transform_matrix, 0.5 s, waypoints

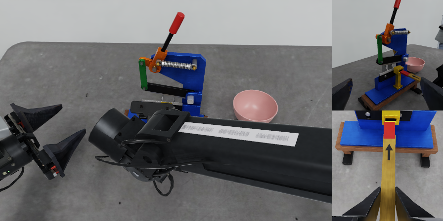R 300 4 128, 64 -7 -76, -10 -100 0, 16. L 304 171 211, 68 -74 1, -74 -68 1, 80. Camera -39 -9 618, 67 0 -74, 0 -100 0
right matrix: 0.761 -0.099 0.642 0.300 -0.073 -0.995 -0.068 0.004 0.645 0.005 -0.764 0.128; gripper: 0.016
left matrix: 0.003 -0.735 0.678 0.304 0.010 -0.678 -0.735 0.171 1.000 0.009 0.006 0.211; gripper: 0.080

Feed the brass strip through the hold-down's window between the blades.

right matrix: 0.758 -0.101 0.645 0.302 -0.075 -0.995 -0.068 0.004 0.648 0.003 -0.761 0.128; gripper: 0.000
left matrix: 0.002 -0.735 0.678 0.304 0.010 -0.678 -0.735 0.171 1.000 0.009 0.006 0.211
